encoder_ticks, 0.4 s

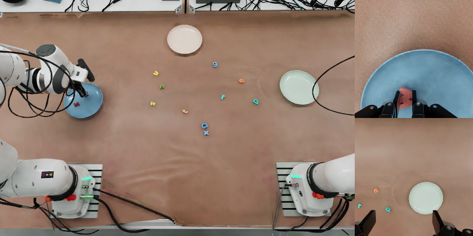R joints 4 8 -1 -88 -1 95 6, 597 -487 413, -2 -1 -100, -4 -100 1, 89. L joints 4 13 -1 -147 5 159 53, 438 539 29, -2 0 -100, -83 -56 2, 22. Camera -36 52 1027, 32 1 -95, -1 -100 -1
2097,2138,2041,1052,2038,3126,2114,89,2092,2198,2032,371,2101,3857,2647,22

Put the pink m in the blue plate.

2097,2138,2041,1052,2038,3126,2114,89,2093,2212,2032,386,2104,3866,2663,0
